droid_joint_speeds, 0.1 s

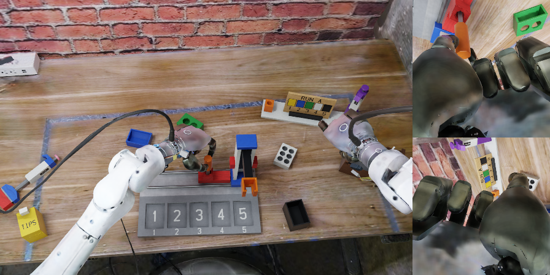R joints -95 -72 40 -135 -42 3 40, 489 -336 270, 33 -25 -91, -91 -34 -24, 48, tips -4 -132 248, -2 -190 249, 12 -136 156, 36 -137 149, 50 -146 133. L joints 35 35 35 -112 43 3 -44, 525 -14 136, -6 -25 -97, 93 -36 3, 20, tips -39 156 226, -39 187 225, -16 150 130, 6 152 125, 21 164 111. Camera 27 31 1134, 50 -4 -87, -8 -100 0

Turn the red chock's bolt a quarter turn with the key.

[0.00, 0.00, 0.00, 0.00, 0.00, 0.00, 0.00, 0.48, 0.000, 0.000, 0.000, 0.000, 0.000, 0.000, 0.000, 0.000, 0.000, 0.000, 0.000, 0.000, 0.000, 0.000, 0.000, 0.21, -0.16, 0.06, -0.32, 0.45, 0.70, -0.13, 0.96, 0.000, 0.000, 0.000, 0.000, 0.000, 0.000, 0.000, 0.000, 0.000, 0.000, 0.000, 0.000, 0.000, 0.000, 0.000]
